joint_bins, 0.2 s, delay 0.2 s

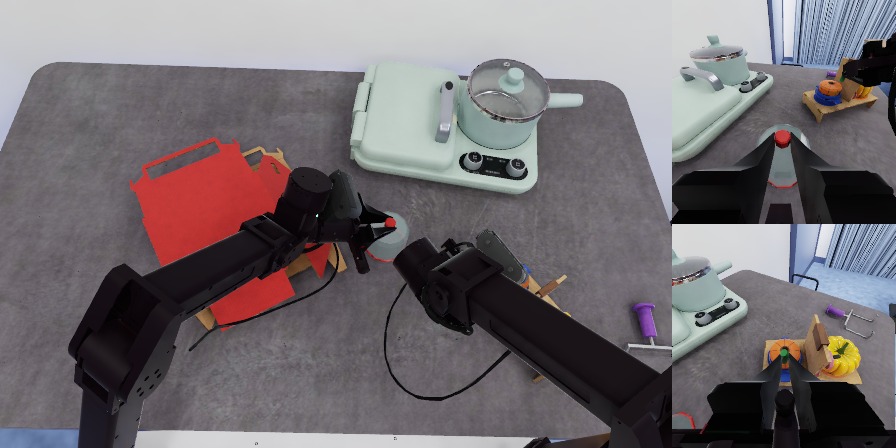R joints 32 87 58 -60 58 91, 293 -295 134, 43 -71 -55, -86 -51 0, 9. L joints -36 121 83 10 36 18, 396 -117 117, 22 -89 -40, -97 -24 0, 19. Camera 0 2 850, 48 -4 -88, -2 -100 3

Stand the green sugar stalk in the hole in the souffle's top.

128 128 128 128 128 128 0 128 128 128 128 128 128 0
